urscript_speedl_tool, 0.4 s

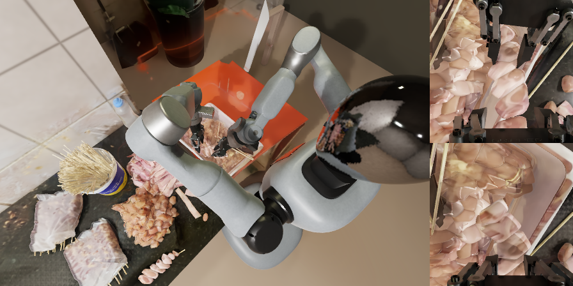R -6 919 353, -46 89 4, -30 -12 -95, 29. L -67 888 370, 11 95 -28, -21 -25 -94, 59. Camera 1003, 0 92 40, 100 0 0

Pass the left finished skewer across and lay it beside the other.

speedl(in_tool([0.000, 0.000, 0.000, 0.00, 0.00, 0.00]), a=5) # right
rq_move(208) # right
speedl(in_tool([0.003, 0.004, 0.039, 0.00, 0.01, 0.00]), a=5) # left
rq_move(106) # left
